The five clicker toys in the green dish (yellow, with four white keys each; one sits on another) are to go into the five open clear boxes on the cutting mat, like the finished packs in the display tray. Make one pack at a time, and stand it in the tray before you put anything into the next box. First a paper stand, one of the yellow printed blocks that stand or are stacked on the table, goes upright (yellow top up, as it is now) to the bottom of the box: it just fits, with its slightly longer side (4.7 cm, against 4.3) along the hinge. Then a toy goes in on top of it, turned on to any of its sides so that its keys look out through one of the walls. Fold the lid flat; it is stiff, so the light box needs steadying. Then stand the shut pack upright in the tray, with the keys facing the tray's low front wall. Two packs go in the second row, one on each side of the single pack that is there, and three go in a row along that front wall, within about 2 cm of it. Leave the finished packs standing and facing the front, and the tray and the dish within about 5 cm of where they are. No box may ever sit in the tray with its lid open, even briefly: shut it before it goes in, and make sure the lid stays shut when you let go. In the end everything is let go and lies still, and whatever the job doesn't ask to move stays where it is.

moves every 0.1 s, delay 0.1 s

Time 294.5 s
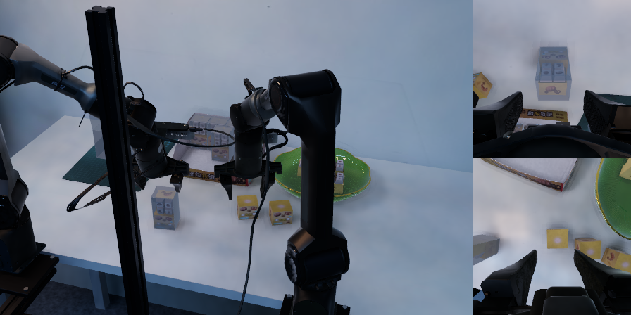C531 R505682513498598520600500508065 L460670506509590542402501519071

R500493504
R500493504
R500493505
R502503509 L501511505
R504513512502499501500 L502521510500499501500
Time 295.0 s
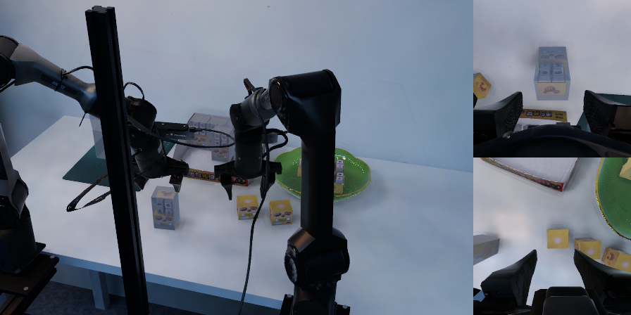C531 R505682514498598520600500508065 L460670506508590542402500519071

R503520514 L503528513
R502524512 L504529515
R500518509 L503522512
R500511507 L503516508
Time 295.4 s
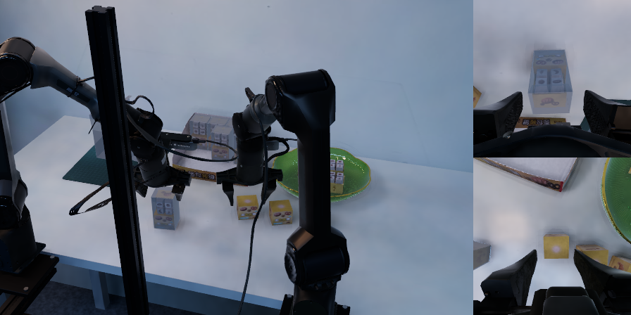C531 R506689516497598520600501508065 L460678509505590543402497519071

R501505506 L502510505
R501503505 L501507505
R501501505 L500504504
R501499504 L500503502
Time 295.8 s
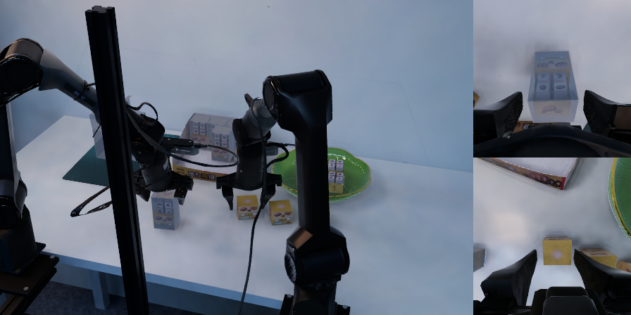C531 R506693517497598521600502508065 L461681511506590543402498519071

R502498504502499500493 L500502501499499499493
R502497504502499500493 L500502501499499499493
R501497504502499499486 L500501501499499499486
R501497504502499499486 L500501501499499498486
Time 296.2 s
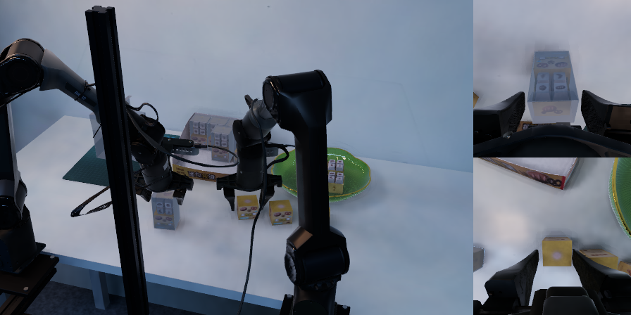C531 R506693517497598521600502508056 L461682511506590543402498519063

R501497503501499500486 L500501501499499498486
R500497503501500500486 L500501501499499499486
R500497503501500500486 L500501501499499499486
R500497503501500500486 L500501502499499499493
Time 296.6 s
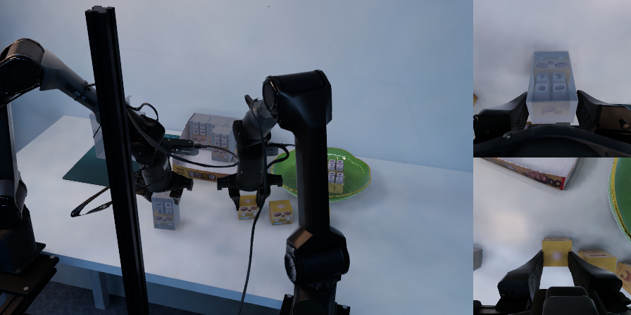C531 R506693517497598521600501509039 L461682511506590543402498519051

R500497503501500500493 L500501501499499498493
R500497503501500500493 L500501501499499498493
R500490503501500500493 L500489502
R500483502 L500477502
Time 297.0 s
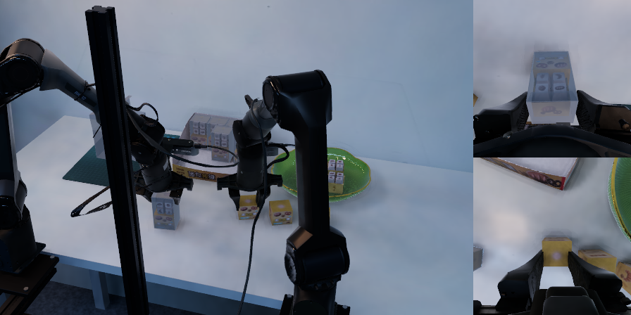C531 R506693517497598521600501509039 L461682511506590543402498519051

R500478502 L502468511
R499473504 L504465520499497498490
R496471503503499501490 L505473530499497499490
R494470502504498502490 L506480535498497499490
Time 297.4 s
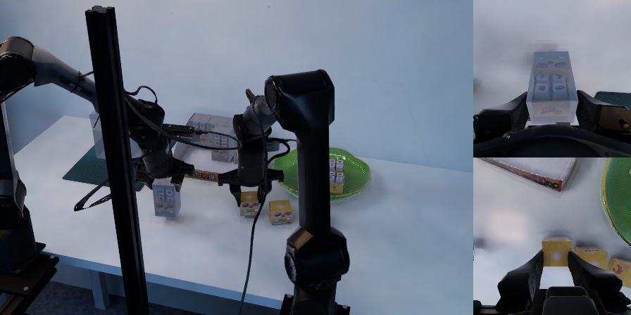C531 R507689517499598520600500509039 L462674515506591542402498517051

R493470501505497502490 L507485538
R493470500505497502490 L507490539
R488465496508494503490 L507491539
R485459492510492504490 L506491540
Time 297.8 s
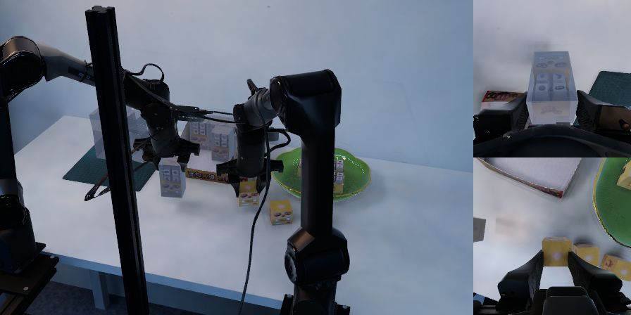C531 R506681516496597524599501511039 L464669527505591541401499516051

R482456488512490505490 L507491540499501499490
R481457486512489506490 L507491540500502499490
R481458486512489506490 L507492540500503498490
R481457487513489506490 L507493541500503498490
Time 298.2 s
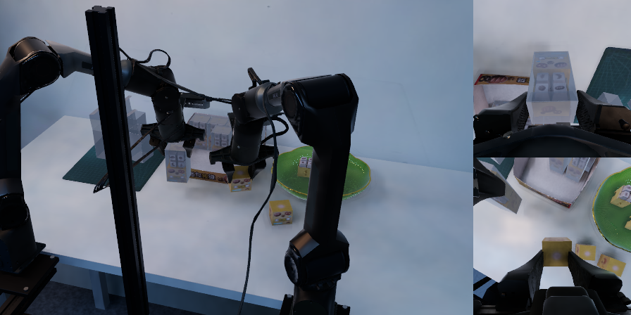C531 R501669512489593535598504521039 L466668540505591540401498517051

R480456487514489507490 L507494541500503498490
R480456487515489507490 L508495542501504498490
R480456487515489507490 L507497541501504498490
R480457488515489507490 L507498541501504498490
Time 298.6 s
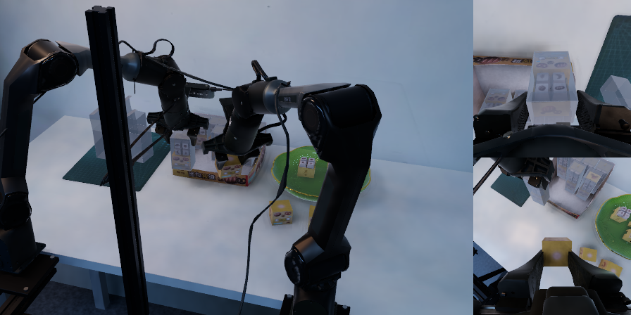C531 R495656508478587545594506534039 L468667553507591540402498521051

R486468492511492506490 L506498529501503498490
R487471494509493505490 L505499525501503498490
R487472495509493505490 L505499524501502497490
R487472495509493505490 L505499525502502497490
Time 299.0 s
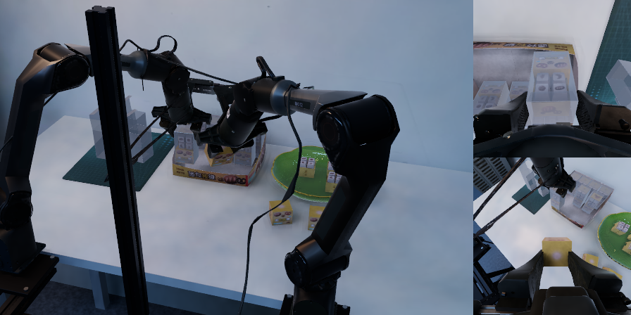C531 R491648505470580552590507542039 L470669562508591540403497525051

R489474497508495505490 L504498521502502497490
R489480503506497504490 L505497518502502497490
R490484508505498503490 L505497516502501496490
R490484510505498503490 L506496515502501496490
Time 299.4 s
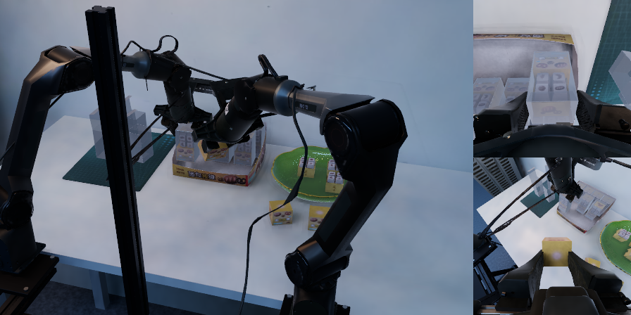C531 R488644503465577554588507547039 L470671567508592539404496527051

R490485511504498503490 L505496515502501496490
R490486511504499502490 L505495515502501496490
R490487511504499502490 L505495514502501496490
R490487511504499503490 L505495514503500496490
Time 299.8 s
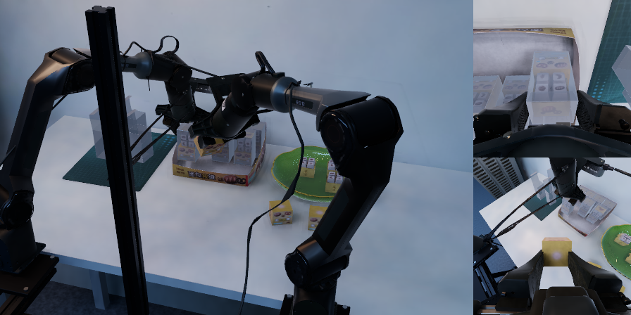C531 R486642506464576554587507548039 L471672570508592539404497528051

R493487510504499502490 L504495512503500496490
R495488507503500502490 L504494510502500496490
R496488505503500502490 L503493508502500496490
R496489504503500502490 L503492507502500496490
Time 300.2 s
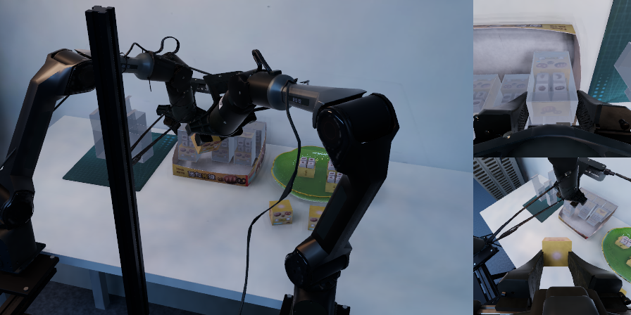C531 R485642507463575555587507549039 L471673571509592539404497529051

R497489504503500502490 L503492507502500496490
R497489504503500502490 L503492507502500496490
R497489504503500502490 L503492507502499496490
R497490504503500502490 L504492507502499496490
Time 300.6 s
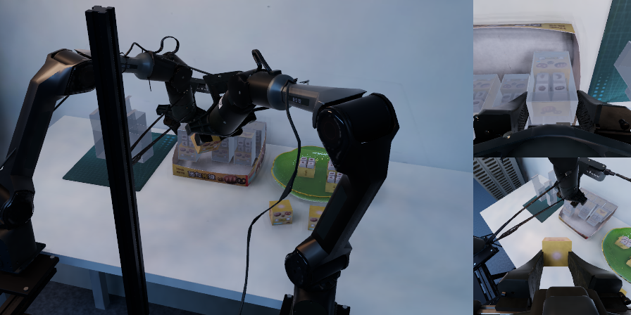C531 R484642507463575555587507549039 L471673572509592539404497529051

R497489504503500502490 L504492506502499496490
R497489504503500502490 L503492506502500496490
R497490504503500502490 L503493506502500497490
R497489504503500502490 L503493506502500497490
R497489504503500502490 L503492506502499496490
R497490504503500502490 L503492505502499496490
R497490504503500502490 L503492505502500496490
R497490504503500502490 L503492506502500496490
R497490504503500502490 L503492505502500496490
R497490504502500502490 L503492505502499497490
R498491504 L503493506502499497490
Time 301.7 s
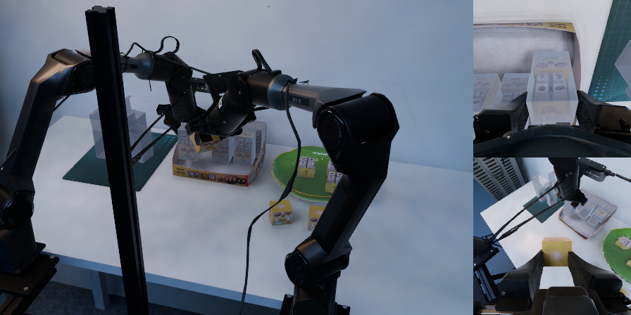C531 R484641508463575555587507549039 L471673572509591539404497529051

R498493502 L503492505502499496490
R499496501 L503493505502499497490
R499496501 L503493505502500497490
R499496501 L503493505502500497490
R498496501 L503492505502500497490
R499497501 L503492505502500497490
R499497501 L503493505502500497490
R499497500 L503493505502500497490
R499497500 L503494508502500497490
R499497500 L504495510502500497490
R499497500 L504495511502499496490
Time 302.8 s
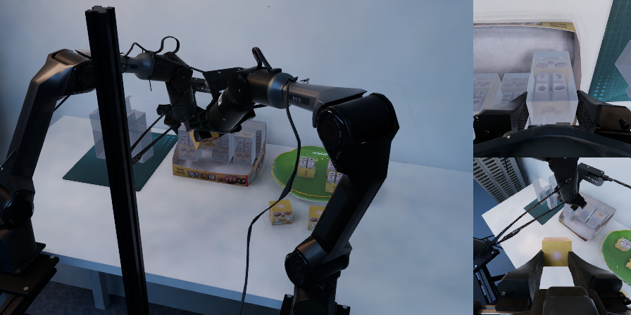C531 R484640508462574556587507549039 L471673572509591540404497529051

R499497501 L503495512502499496490
R499497501 L503496513502499497490
R499497500 L504495512502500497490
R499497500 L504495512502500497490
